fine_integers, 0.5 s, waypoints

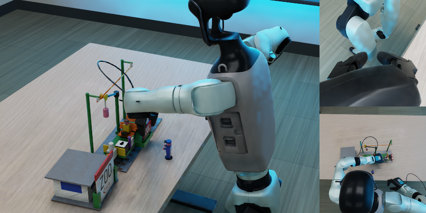R 66 -182 59, -39 53 -76, 81 59 0, 18, tips -10 69 125, -9 94 123, -47 42 56. L 272 -65 68, -2 14 -99, 8 -99 -14, 66, tips 15 41 127, 17 118 132, 46 40 54. Camera -291 1056 861, 37 -79 -50, -91 -42 0
6568,-18224,5860,-11147,-22077,-4175,1789,-1033,6914,12500,-932,9416,12273,-4689,4241,5566,27233,-6524,6833,-30028,-1263,168,6616,1532,4082,12723,1658,11773,13209,4573,3952,5429

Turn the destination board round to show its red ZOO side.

6578,-18216,5855,-11148,-22088,-4180,2403,-1029,6943,12493,-928,9402,12268,-4688,4242,5560,27284,-6330,5819,-29952,-1245,66,2309,1533,4076,12722,1661,11786,13209,4572,3953,5420
